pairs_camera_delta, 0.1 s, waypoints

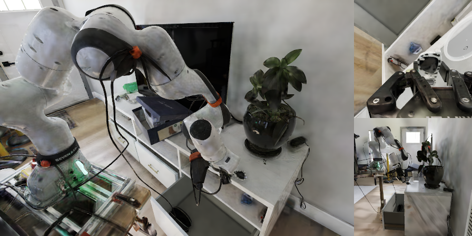R 217 249 745, 41 63 66, -2 -72 70, 43. Camera 1168, -9 -85 -52

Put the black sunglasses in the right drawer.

position x=-42 y=+16 z=-11 rotation rx=+3.8 ry=+5.7 rz=+10.6 grip=-41
